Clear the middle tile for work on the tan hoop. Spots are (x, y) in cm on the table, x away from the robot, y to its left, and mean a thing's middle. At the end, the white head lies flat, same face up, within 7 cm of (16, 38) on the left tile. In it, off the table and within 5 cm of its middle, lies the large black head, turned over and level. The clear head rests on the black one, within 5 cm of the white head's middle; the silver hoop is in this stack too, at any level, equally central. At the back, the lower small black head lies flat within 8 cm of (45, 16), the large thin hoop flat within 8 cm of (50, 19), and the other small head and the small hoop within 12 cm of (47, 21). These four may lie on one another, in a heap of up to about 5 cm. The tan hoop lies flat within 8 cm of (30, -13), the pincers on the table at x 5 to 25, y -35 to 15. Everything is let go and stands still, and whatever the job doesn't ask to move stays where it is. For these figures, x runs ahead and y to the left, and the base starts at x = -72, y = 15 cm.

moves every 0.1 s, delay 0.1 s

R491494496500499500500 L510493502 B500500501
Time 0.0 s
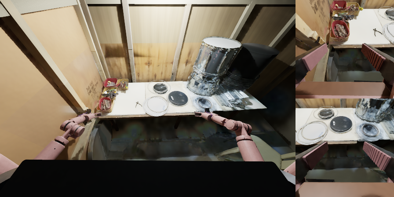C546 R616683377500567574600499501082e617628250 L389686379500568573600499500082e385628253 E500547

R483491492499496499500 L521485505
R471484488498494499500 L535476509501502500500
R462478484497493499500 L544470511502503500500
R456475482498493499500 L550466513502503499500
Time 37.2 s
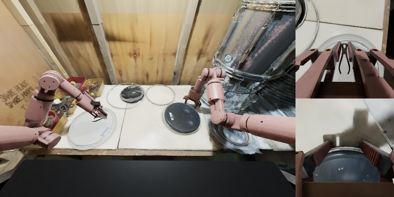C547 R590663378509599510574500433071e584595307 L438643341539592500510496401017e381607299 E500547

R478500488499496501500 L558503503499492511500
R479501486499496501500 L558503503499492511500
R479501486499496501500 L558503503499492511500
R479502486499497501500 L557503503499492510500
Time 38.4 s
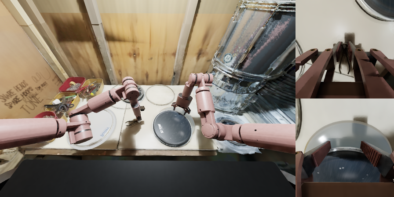C546 R559661362504600507585500447072e567598297 L485656344509600502537499407017e426592308 E500547

R481501483498496501500 L500503499500500500528e496499504
R481501483498497501500 L498498499503499497521e486508502
R481501484499497500500 L493494500505498494505
R481501483500496500500 L489492496507497490500
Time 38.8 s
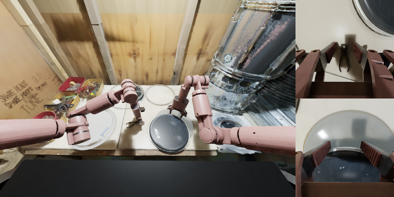C546 R551661355502600505587500451072e564599292 L485657343512599505537500407045e422595307 E500547

R482500482500496501500e499507490 L487489495509496486500
R482501482499496500500e501507491 L485489494510496485505
R483501483500496500500 L484488493511495485505
R483500483500496500500 L484488493511495484506
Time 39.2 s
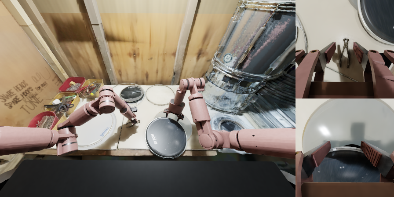C546 R544661348502600505590500457073e562601288 L480651342531593521543506410047e406608299 E500547

R483501481500497500500 L484488493511496484500
R484500483500497500500e502506493 L483488492510495485500
R485501484500497500500e505506496 L484488491510495485500
R496491498 L489488489508494483500
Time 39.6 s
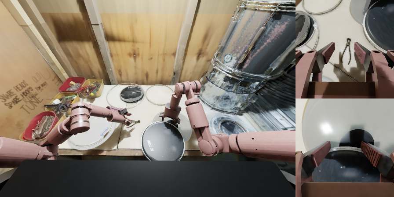C546 R536660340502600505592500461073e561602284 L474644340550577539552510415051e389619282 E500547

R504480510 L494489486505494481500e477516431
R505464515 L502490483500493479500e488512430
R505453514 L508491481496491477500
R503460512e503482525 L514491479494491476500
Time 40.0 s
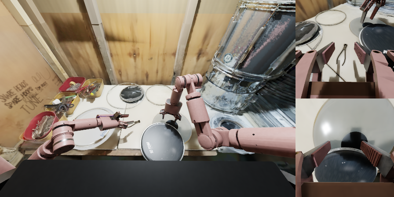C546 R537650342502600504593500463073e561598289 L474637335566557549561497421051e380625256 E500547

R502471509e505486520 L516491478493491476500
R503486505 L518490479492492476500
R500496502 L518491478492492475500e506488447
L518491478492491475500
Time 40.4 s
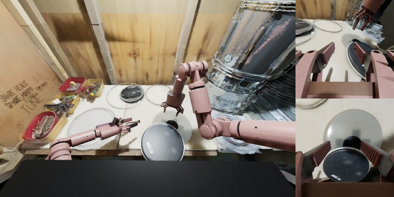C546 R538639346502600506593500462073e561593296 L481631327577534554564467431051e383623230 E500547

L518492478491492476500
L518491477491492475500
L517492475491491475500
L512499464485492474500
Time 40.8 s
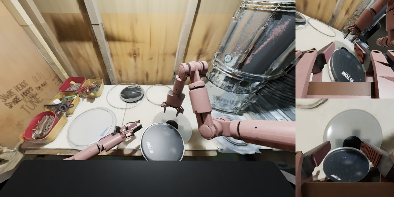C546 R538639346502600506593500462073e561593296 L489626318578511562553436444051e386616212 E500547

L507504454481494473500
L501512447478497476500
L496516444476499478500
L494516446478499481500
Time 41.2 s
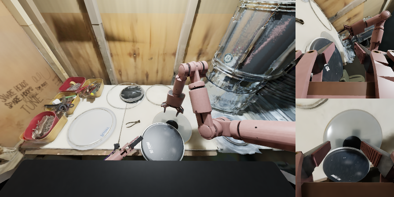C546 R538639346502600506593500462073e561593296 L491628299574500567526408471051e382609202 E500547

L494516448479500482500
L496512460484500486500
Re504501503 L498509471489501491500e495492493
Re505501503 L499504486495500496500e501493492
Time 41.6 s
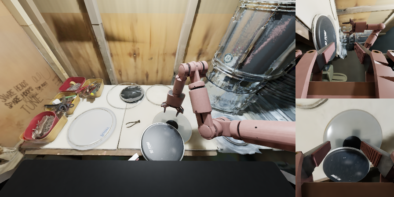C546 R538639345502600505593501462073e561593296 L489633280574500567502400498051e373604200 E500547

L499502496
hold
hold
hold
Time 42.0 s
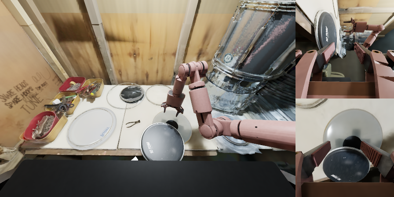C546 R538639346502600505593500462073e563594296 L489634277574500568500400500051e374603198 E500547

R505502504502495501500 L501509501
R510504507505490501500 L502517501
R518506511509484502493 L505527502
R522508515511478503493 L506536503
R526510517513476503488 L506537504e517517514
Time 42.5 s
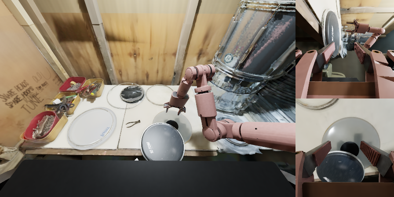C547 R547643348497599515598506481069e575602294 L494645276574501567501400500051e380609202 E500547

R527509517513476503492 L506536503e520514513
R528510517513476503488 L505528502
R527510517513476503492 L504520503
R528510516513476503488 L502510502
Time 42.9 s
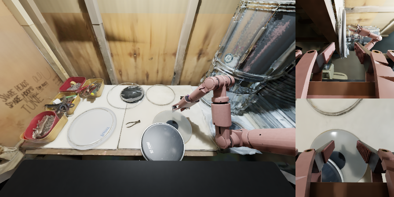C547 R558646356483593531597511521054e593613290 L496658277574501567501400500051e386615207 E500547

R528510516513475503492 L501502501
R528510516513476502488 Le505497493
R528510515513476502492 Le506496492
R524511512511479503490
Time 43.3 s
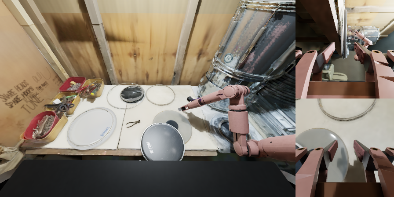C546 R563647365464584540581506559039e609617286 L492657279574500568500400500051e384614208 E500547

R521512510508483502494
R513516505505490501500
R506519502502495501500
R501520498
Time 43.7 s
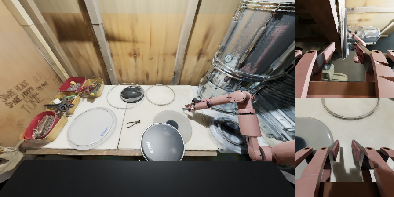C546 R570652369454579541566500575032e621619281 L492657279573500568500400500051e384613207 E500547

R499518497
R499510497 Le504497495
R499503498 Le504497495
hold
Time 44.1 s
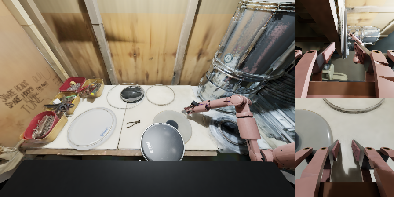C546 R570658368453578540565501576032e621620278 L492657279574500568500400500051e385613206 E500547

hold
hold
hold
hold
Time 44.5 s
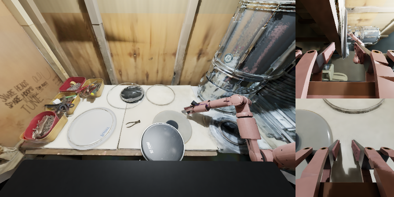C546 R570658368453578540565501576032e621620278 L492657279573500568500400500051e385613206 E500547

hold
hold
L506501498500501500485
L512502496500501500485
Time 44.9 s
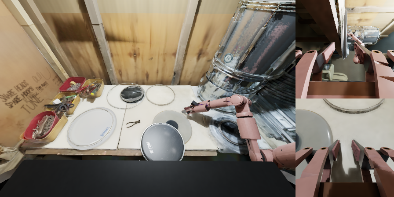C546 R570658368453578540565501576032e621620278 L493657279574500568500400500049e386613206 E500547

L514503496500500500469
L515503496500500499479
R495501494 L514502497500500499477
R491501487 L513501499500500500489e517499497
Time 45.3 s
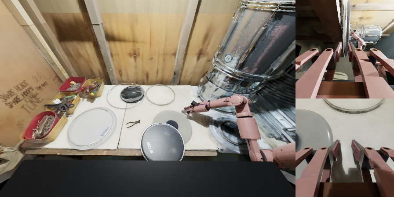C546 R570658368453578540565500576032e621620277 L498659277574500567500400501014e391613207 E500547

R489501483 L510501502e514498496
R488500482 L507501504
R488501482 L504500503500499500505
R488501482 L501500501500500500505
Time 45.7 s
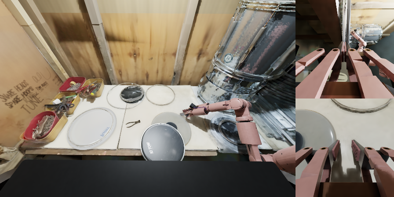C546 R565658361453578540565500576032e619622272 L502659278574500567500400501001e395613206 E500547

R489501483 L500500500500500500505
R489501483 L500500500501500500505
R488501482 L500500500500500500505
R488501482 L500500500500500500505
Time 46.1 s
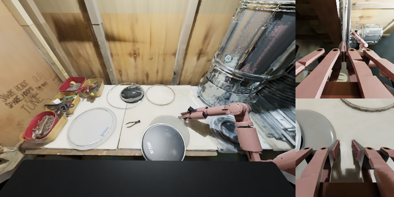C546 R560658354453578540565500576032e617623267 L503659278574500567500400501001e396613206 E500547

R488501482 L500500500500500500505
R488500483501500500500 L500500500500500500505
R489501483 L500500500500500500505
R490501484 L500501500500500500505
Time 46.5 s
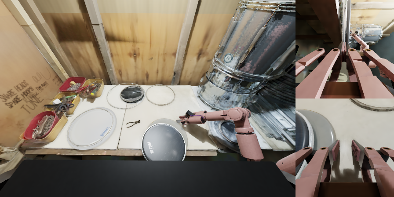C546 R555658347453578541565500576032e615625261 L503659278574500567500400501001e396613206 E500547

R494501491 L500500500500500500505
R498501497 L500500500500500500505
L500500500500500500505
L500501500500500500505
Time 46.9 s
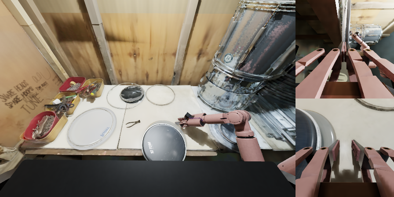C546 R553658344453578541565500576031e614625258 L503659278574500567500400500001e396613206 E500547

L500500500500500500505
L500500500500500500505
L500500500500500500505
L501500500500500500505
L500500500500500500505
R498500496 L500499500500500500505
R495500493 L500499500500500500505
R493500491 L500498500500500500505
R494500491 L500497500500500500505
R494500491 L500498500500500500505
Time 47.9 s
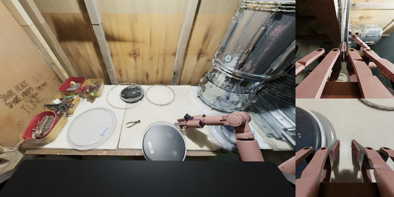C546 R552658341453578541565499576031e613625256 L502658278574500568500400501001e396613206 E500547

R494501491 L500500500500500500505
R493501491 L500500500500500500505
R493500491 L500500500500500500505
R496500494 L500500500500500500505
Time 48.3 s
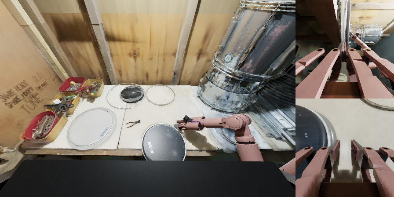C546 R549658338453578542566499576030e612626253 L502658278574500568500400501001e395613206 E500547

R499501497 L500500500500500500505
R506496507 L500500500500500500540
R511492514 L500500500500500500540
R512475519500501500500 L500501500500500500540
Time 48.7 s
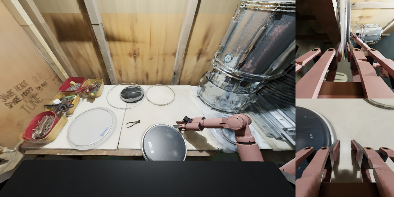C546 R550657338453578540565500576030e612625255 L503658278574500567500400500021e396613205 E500547

R511461520500502500500 L500501500500500500521
R509467537502507500507 L503499510500500500509e506500500
R508479551503512501507 L505498519e507502503
R506488554502515501511 L504497522
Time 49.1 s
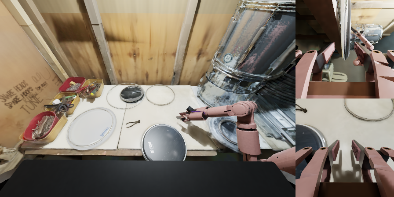C546 R554645350456578544570500571034e611623270 L503658280574500567500400500051e396613206 E500547

R506493555501515501507 L505497521
R505495554501515501511 L503499513501500500460
R505495554502515501508 L501500504501500500460
R505494554502515501511 L500500500500500501460
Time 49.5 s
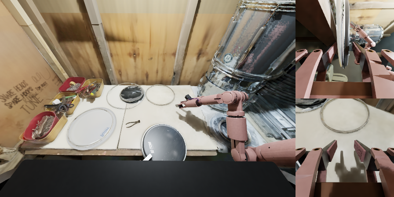C546 R558642374467577555585500552046e602619281 L505657287574500567500400499032e398615208 E500547

R505494554501515501508 L500500500500500500477
R505494555501515501511 L500501500500500500477
R505494555501515501508 L500501500500500500478
R504495551501514501510
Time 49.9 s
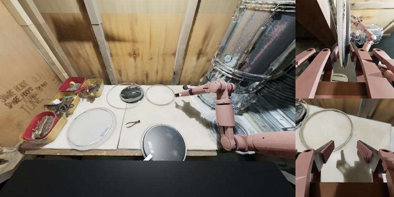C546 R561641397480575563595500531059e593612292 L505656287574500567500400499024e398614208 E500547

R504495548502513501507
R503496537501509500507 L498491502
R502497525500506500500 L497482503
R501497513500504500500 L496477503
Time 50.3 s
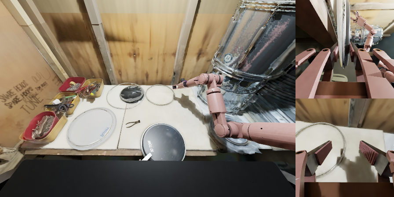C546 R562639415490574566599500515068e586604301 L504654288574500568501400499023e397614207 E500547

R500499503 L495473503
R500500501 L495476503
L496480502
L498489501
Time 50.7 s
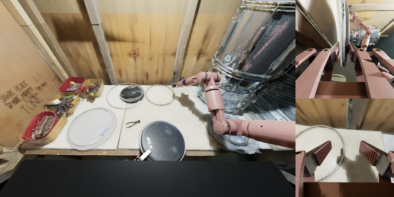C546 R562639417491574566599501512069e585601303 L503644289574500568500400500023e395610202 E500547

L499497500
hold
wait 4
R498509502501499500493 L493493504502498502490
R497518504501499500493 L485486509504496505490
